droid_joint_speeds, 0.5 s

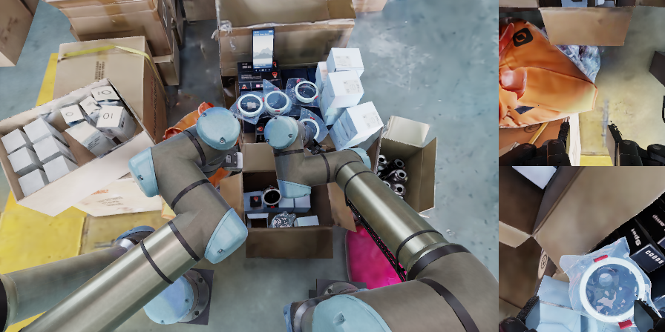R joints 105 -86 122 -149 -120 58, 507 -115 479, 45 -39 -81, 72 69 7, 88. L joints 43 -119 119 -79 -77 -144, 303 216 566, 3 29 -96, -99 -12 -7, 38. Camera 49 55 1268, 40 3 -92, 8 -100 1

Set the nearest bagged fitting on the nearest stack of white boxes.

[-0.20, 0.20, 0.14, -0.56, 0.17, -0.44, 0.00, 0.00, 0.00, 0.00, 0.00, 0.00, 0.00, 0.57]
